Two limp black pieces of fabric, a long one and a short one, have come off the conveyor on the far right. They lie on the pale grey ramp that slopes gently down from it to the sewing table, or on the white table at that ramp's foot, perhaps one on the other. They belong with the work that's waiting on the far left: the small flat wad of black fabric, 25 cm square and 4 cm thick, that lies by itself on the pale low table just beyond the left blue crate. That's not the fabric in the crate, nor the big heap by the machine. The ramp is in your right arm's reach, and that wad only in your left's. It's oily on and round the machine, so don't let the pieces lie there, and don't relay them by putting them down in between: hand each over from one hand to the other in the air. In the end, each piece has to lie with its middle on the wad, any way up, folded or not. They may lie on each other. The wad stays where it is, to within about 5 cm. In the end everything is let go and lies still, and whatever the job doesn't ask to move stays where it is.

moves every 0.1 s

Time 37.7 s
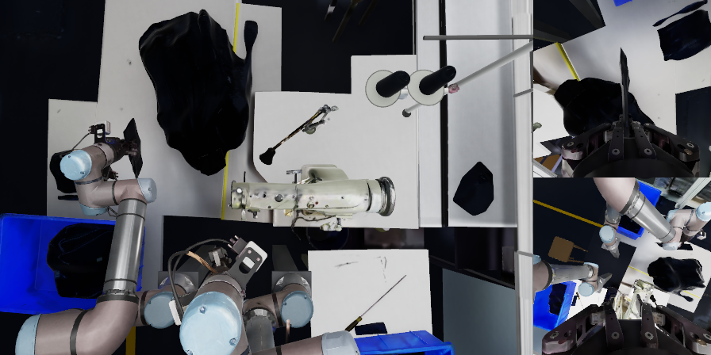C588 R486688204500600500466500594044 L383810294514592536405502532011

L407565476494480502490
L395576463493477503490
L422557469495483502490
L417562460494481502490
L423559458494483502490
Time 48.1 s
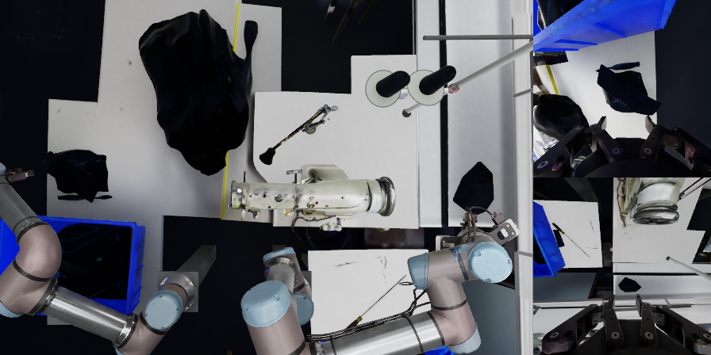C588 R651742219541591509497492600044 L266854269547584526412545513079

R501501498
hold
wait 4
R503503502
R514509505501502501500
R531520510502505503500
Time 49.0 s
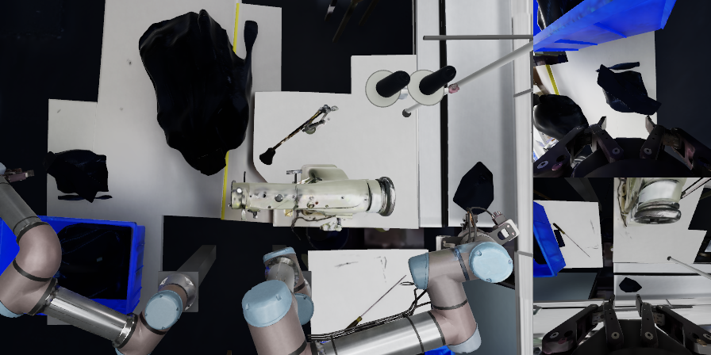C588 R652743219541591508497492600044 L266854269547584526412545513079

R552533516503509504500
R573549521504513506500
R591568525504516507500
R605588527504519508500
R584573521503516507500
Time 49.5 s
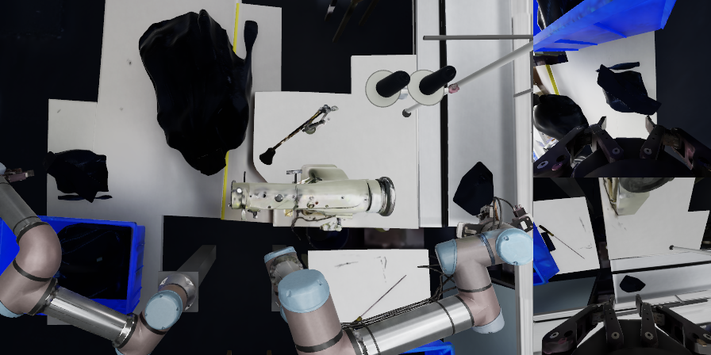C588 R674760224536593507511489599044 L266854269547584526412545513079

R589589521504518507500
R592606519504520508500
R573588515503516506500
R579608514503518507500
R557582510502513505500
